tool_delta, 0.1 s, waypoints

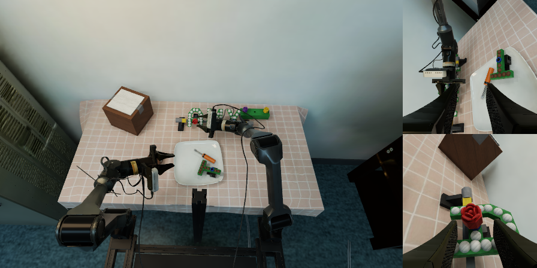R 11 934 679, -87 31 40, 9 -69 72, 43. L -105 811 397, 87 32 37, -1 77 -64, 34. Camera 1019, 2 84 54, 100 -2 0

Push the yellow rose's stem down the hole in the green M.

R483635407461474517501 L501500500500500501501
